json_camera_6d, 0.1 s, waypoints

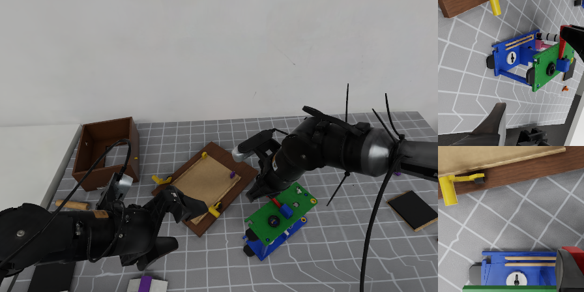R 105 94 546, -12 47 87, 81 -46 36, 11. L -55 132 401, 71 17 69, 53 -76 -37, 86. Camera 597, -3 -66 -75
{"right": {"position": [0.105, 0.094, 0.546], "rotation": [-0.574, -0.751, 0.326, 0.810, -0.461, 0.362], "gripper": 0.011}, "left": {"position": [-0.055, 0.132, 0.401], "rotation": [-0.462, -0.627, 0.627, 0.535, -0.761, -0.367], "gripper": 0.086}}

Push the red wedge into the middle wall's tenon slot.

{"right": {"position": [0.107, 0.097, 0.544], "rotation": [-0.575, -0.750, 0.326, 0.809, -0.463, 0.363], "gripper": 0.000}, "left": {"position": [-0.056, 0.132, 0.401], "rotation": [-0.462, -0.629, 0.625, 0.537, -0.759, -0.368], "gripper": 0.086}}
